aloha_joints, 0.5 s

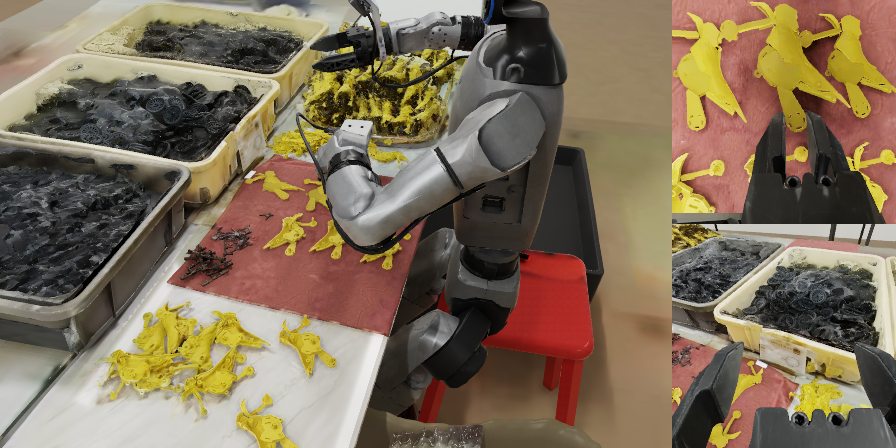R joints 11 -64 -11 -21 68 16 5, 326 -240 211, 94 28 -19, 28 -96 -1, 83. L joints -56 30 -66 -9 -40 56 -31, 213 -58 35, -8 -59 -81, -100 1 9, 15. Camera 51 863 687, 17 -78 -60, -98 -21 0
[-0.979, 0.523, -1.159, -0.149, -0.698, 0.975, -0.533, 0.18, 0.191, -1.122, -0.187, -0.374, 1.191, 0.273, 0.083, 0.99]

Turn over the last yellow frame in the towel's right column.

[-0.928, 0.491, -1.204, -0.162, -0.569, 0.986, -0.467, 0.00, 0.192, -1.139, -0.217, -0.375, 1.212, 0.292, 0.064, 1.00]
